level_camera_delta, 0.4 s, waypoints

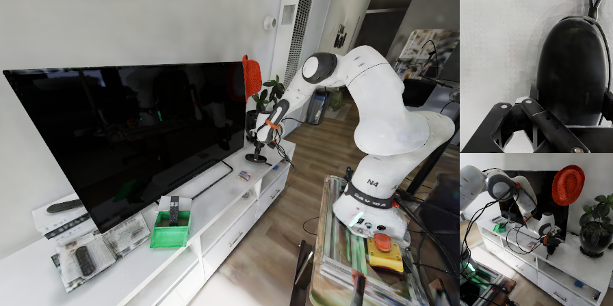R 202 654 977, -4 100 6, -29 4 -96, 63. Camera 678, 2 53 85, 100 -3 0

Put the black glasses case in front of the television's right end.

R500500500500500500524
